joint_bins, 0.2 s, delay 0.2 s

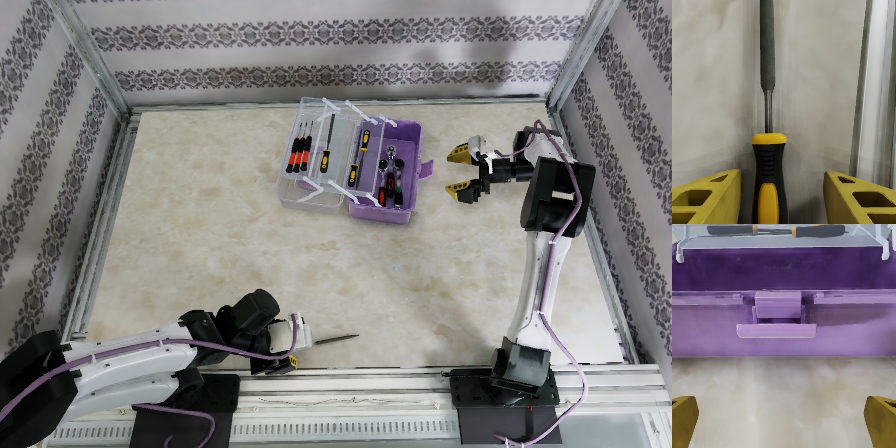R joints -13 151 118 -73 -73 -106, 480 -261 51, 16 95 -28, 98 -17 -2, 84. L joints -55 55 11 -14 15 20, 80 107 13, 6 -55 -83, -99 -14 2, 38. Camera -170 2 965, 49 1 -87, -1 -100 -2

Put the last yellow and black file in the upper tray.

128 128 128 128 128 128 231 128 129 129 128 129 129 0
